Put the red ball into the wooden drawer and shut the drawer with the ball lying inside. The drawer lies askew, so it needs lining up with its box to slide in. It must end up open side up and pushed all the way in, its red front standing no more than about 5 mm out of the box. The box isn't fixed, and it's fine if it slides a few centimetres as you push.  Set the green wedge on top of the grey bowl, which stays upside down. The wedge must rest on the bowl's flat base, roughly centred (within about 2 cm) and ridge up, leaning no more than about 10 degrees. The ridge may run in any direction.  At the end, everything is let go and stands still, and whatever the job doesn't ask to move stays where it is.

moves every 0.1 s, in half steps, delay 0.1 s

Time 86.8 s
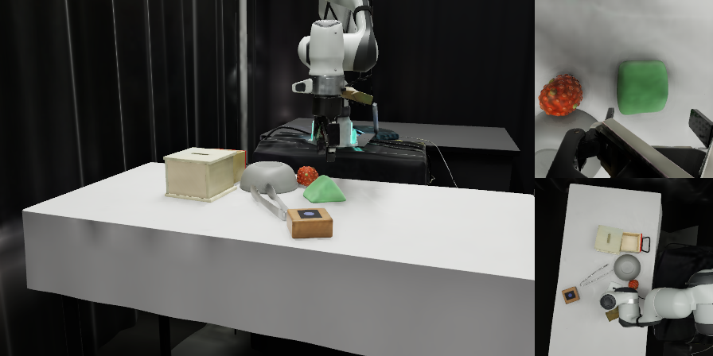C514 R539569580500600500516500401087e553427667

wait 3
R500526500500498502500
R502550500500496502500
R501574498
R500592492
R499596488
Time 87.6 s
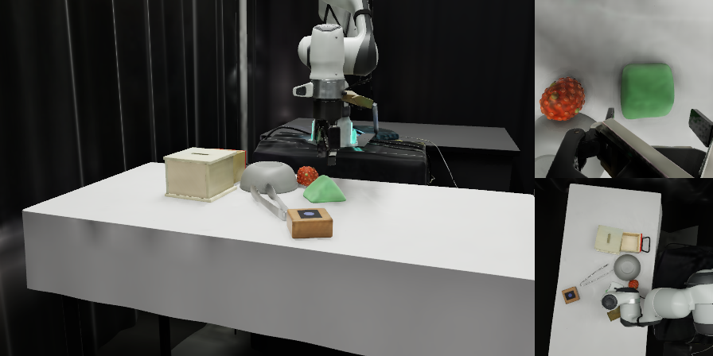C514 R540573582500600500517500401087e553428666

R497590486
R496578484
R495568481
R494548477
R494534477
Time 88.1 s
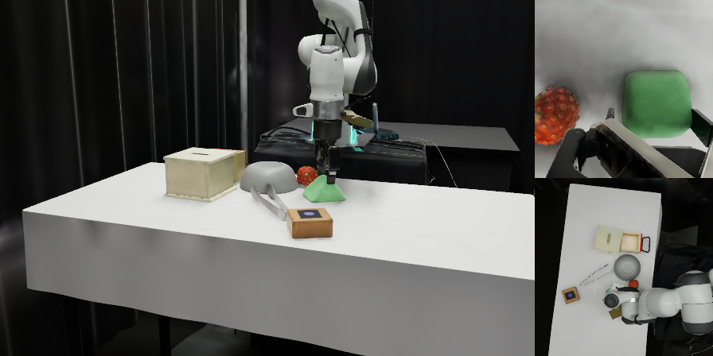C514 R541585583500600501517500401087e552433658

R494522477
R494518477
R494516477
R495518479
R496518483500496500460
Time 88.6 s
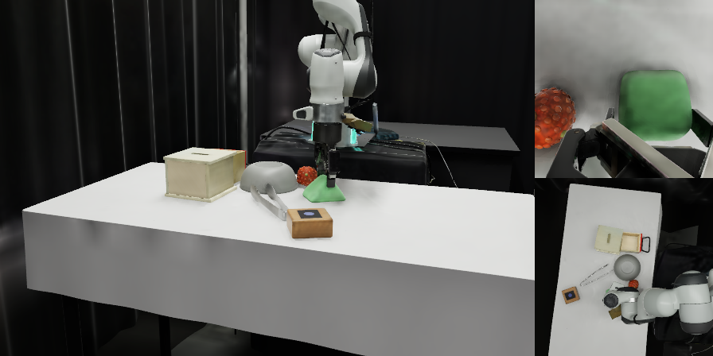C514 R540586582500600500517500401087e551434657

R497516486500498500460
R496512493500498500460
R497506497500498500460
R498502500500498500460
R498500500500498500460
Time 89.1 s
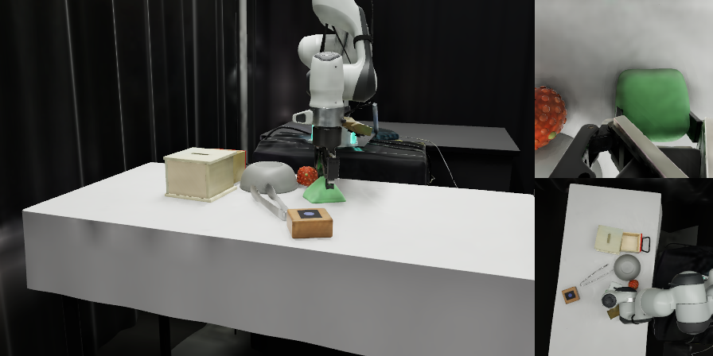C514 R540589580500600500517500402068e551436655

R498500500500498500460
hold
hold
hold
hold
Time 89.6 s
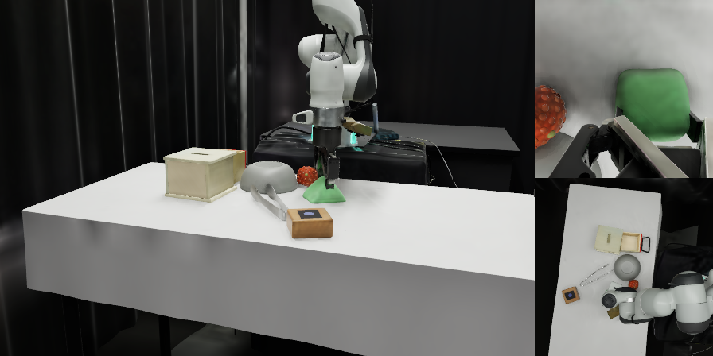C514 R540589580500600500518500402068e551436655

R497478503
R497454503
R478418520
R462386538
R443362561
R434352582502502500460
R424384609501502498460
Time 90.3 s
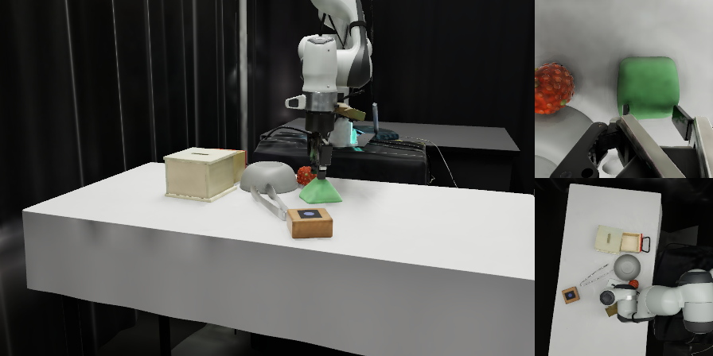C514 R533576580499600500519500402050e551431662

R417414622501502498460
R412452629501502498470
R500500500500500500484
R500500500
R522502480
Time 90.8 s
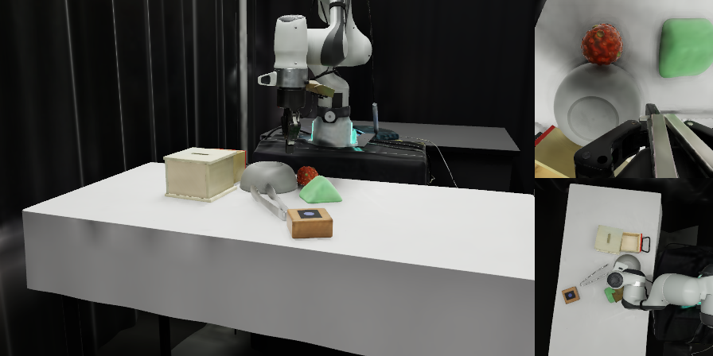C514 R517565593498600500519500402000e549423675

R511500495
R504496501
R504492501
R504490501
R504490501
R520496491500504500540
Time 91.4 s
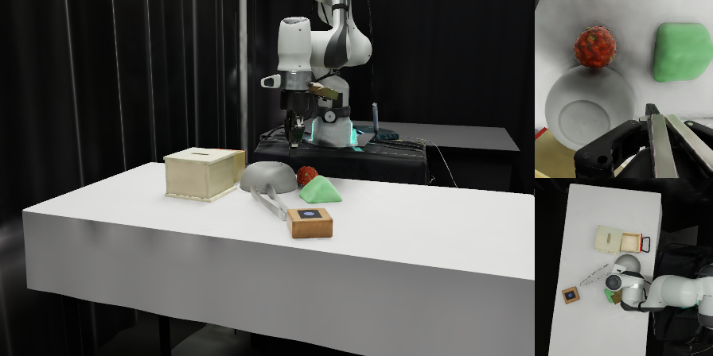C514 R519567591498600500521500402000e549424673

R537502483500504500540
R551508473501504498540
R560514467501502498540
R561520464501502498540
R561524462501502498540
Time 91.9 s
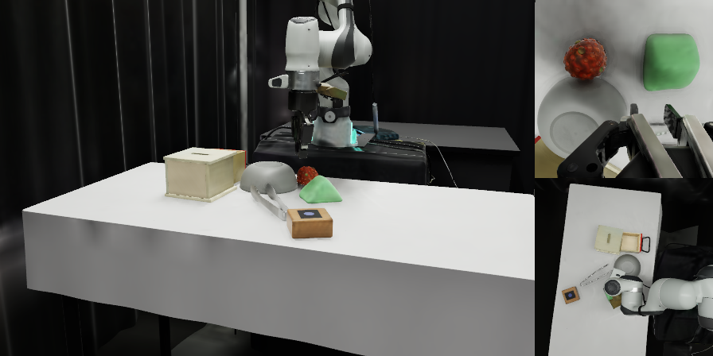C514 R525567587499600499520500402042e550425672

R561526462501502498538
R558526461501502498527
R551538465501502498515
R544548469
R528562479
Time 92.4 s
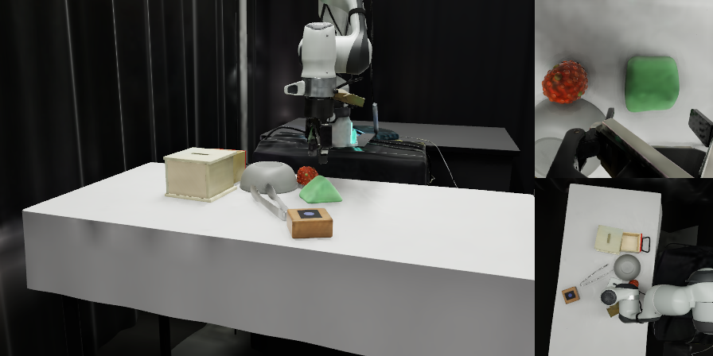C514 R535571581499600500520500402086e552428666

R517572487
R508570492
R507566494
R507558494
R507550494
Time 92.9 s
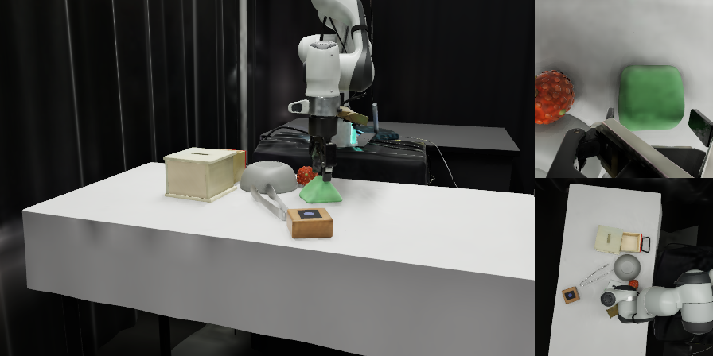C514 R537583580500600500521501402086e551433658

R507534494
R507518494
R507506494
R507500496
R508500498
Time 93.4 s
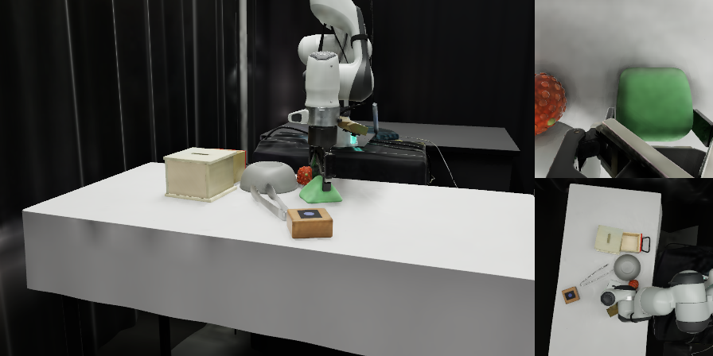C514 R537588580499600501521501402086e550436654

R506500500
R506500500500504500460
R506500500500504500460
R506500500500502500460
R504500501500502500460
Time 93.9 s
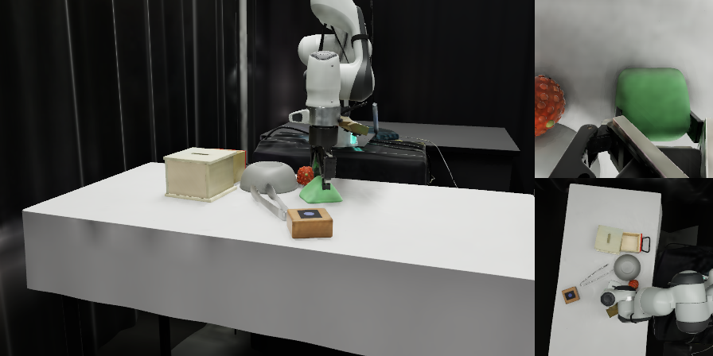C514 R538588579499600500519501402069e550436654

R500500502500500500460
R499502502500500500460
R497502503500500500460
R497502503
R497502503
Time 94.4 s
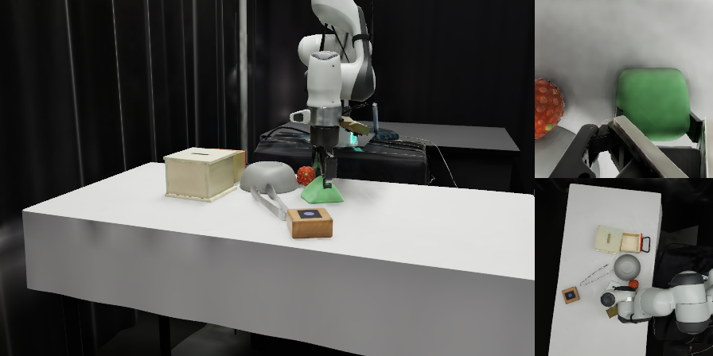C514 R538588579500600500518500402069e551436654

hold
hold
R497478503
R497454505
R482416519
R467380535
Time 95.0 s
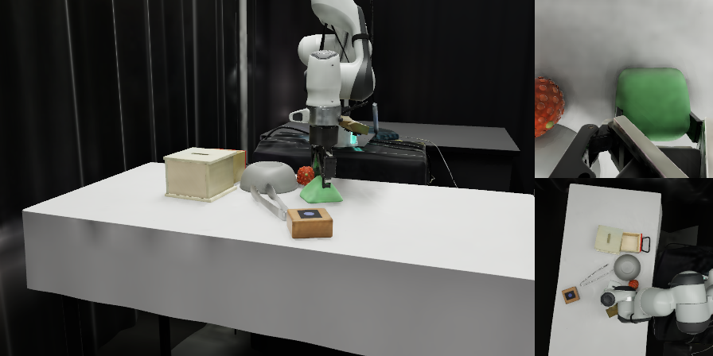C514 R537587579499600500518500402069e551435656

R452356557
R445346576
R431370595
R420400610
R408448620
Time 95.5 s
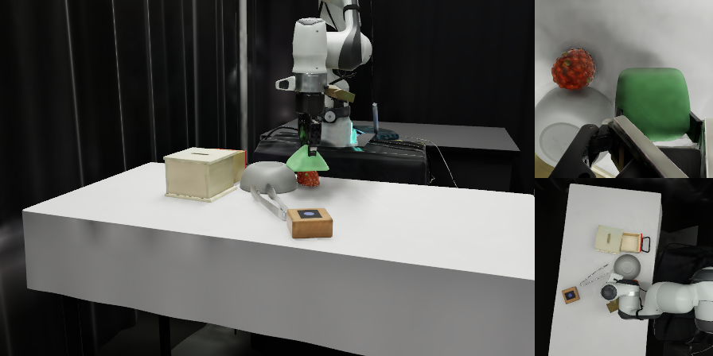C514 R527566586499600500517500402069e551425671

R403484625
R409506615
R418512601
R437508577
R453502559
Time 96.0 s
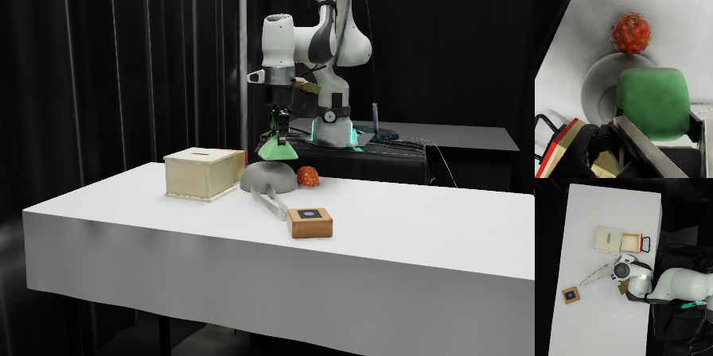C514 R508565606499600502517502402068e548421681

R476492535
R490488519
R500484510
R504484507
R504484507
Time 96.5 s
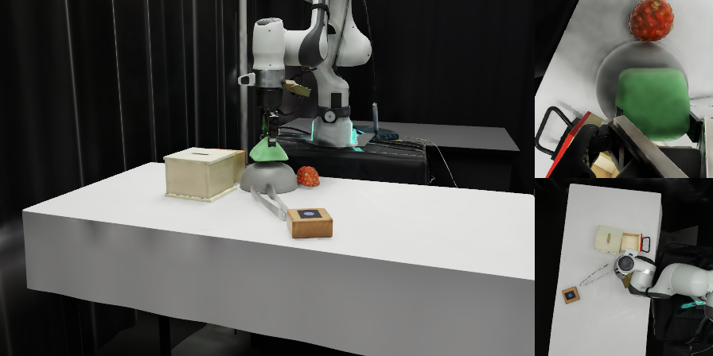C514 R503567611499600502517502402068e547421682

R504484507
R504484507
R501488506
R503492503
hold
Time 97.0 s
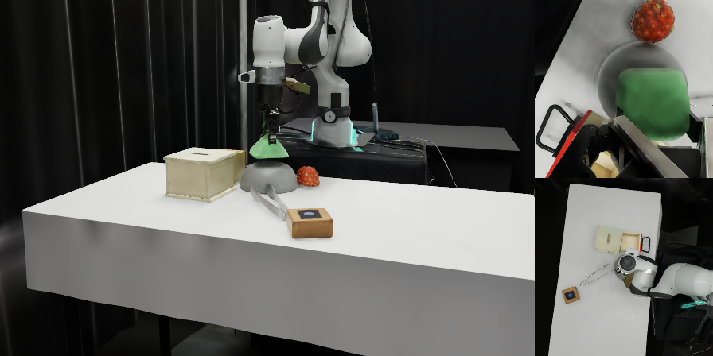C514 R503565611499600500519500402068e547420684

hold
R501504498
R500504498
R498504499
R498504499
R498504499
R498504499
R498504499
R498504499
R498504499
R498504499
R498504499
R497502497
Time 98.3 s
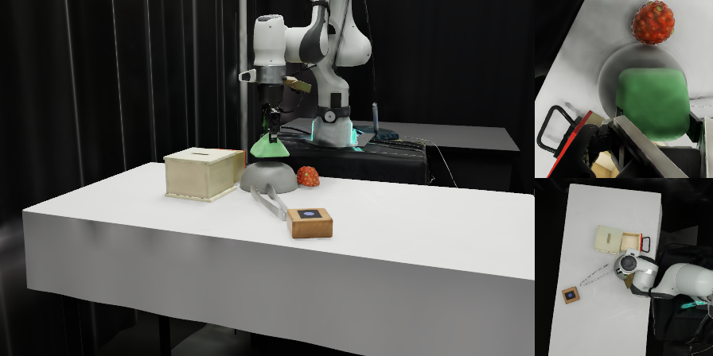C514 R504564612500600500519500402068e548420685

R497500497
R497500495
R497498495
R497498495
hold
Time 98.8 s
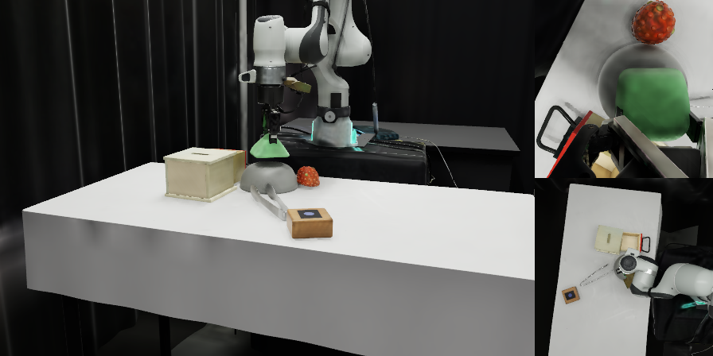C514 R504565612500600500519500402068e548420685

hold
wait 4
R500510502
R501518504
R499526504
R499530502
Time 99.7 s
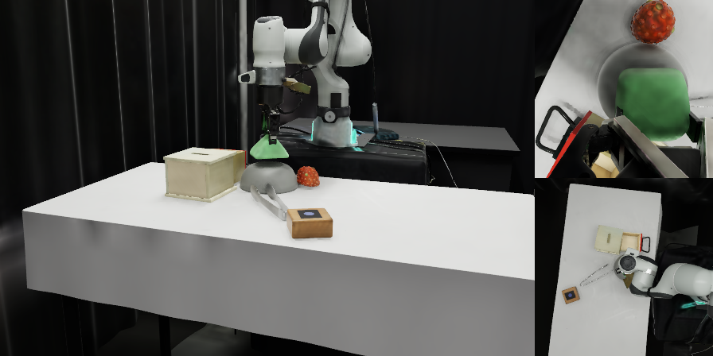C514 R504566612500600501519501402068e547421684

R498530499
R497528497
R497520497
R497510497
R499504494
